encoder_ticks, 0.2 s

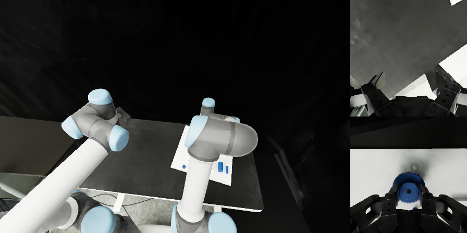R joints -192 -64 101 -128 -90 4, 619 -243 63, 1 -1 -100, -27 -96 0, 31. L joints -204 -117 115 -90 -89 18, 336 246 307, 3 0 -100, -68 -74 -2, 85. Camera -127 -43 964, 70 1 -71, 3 -100 3
-133,1324,3193,596,1022,2090,31,-279,721,3362,1025,1033,2252,85

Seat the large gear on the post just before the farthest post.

-134,1329,3195,595,1022,2090,0,-279,721,3362,1025,1033,2252,85
